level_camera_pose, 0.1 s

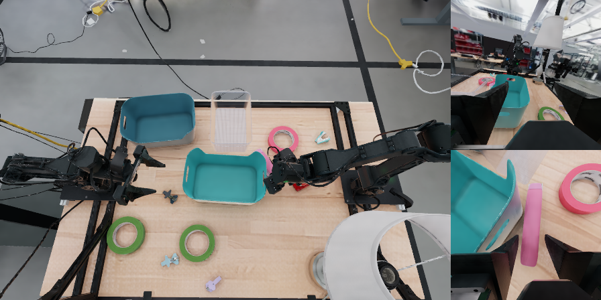R 179 842 279, -34 90 28, 84 15 51, 45. L -203 701 225, 99 -4 -17, -17 -17 -97, 80. Camera 922, 0 91 41, 100 0 0
R545710320466590528584515551045 L449675306599496483483483403080

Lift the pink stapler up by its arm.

R544712320466590528584515552045
